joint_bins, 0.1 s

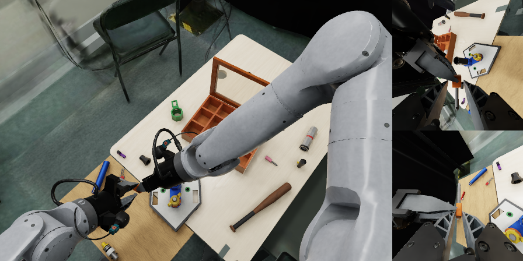R joints -164 52 119 -117 144 -8 8, 340 9 201, 23 73 -64, 27 -68 -68, 10. L joints 30 -26 2 -120 15 -1 -25, 346 28 205, 27 -69 -67, -49 50 -71, 30. Camera 91 -19 902, 41 -23 -88, -48 -88 0

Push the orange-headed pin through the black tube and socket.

128 128 128 128 128 128 128 0 128 128 128 128 128 128 128 96
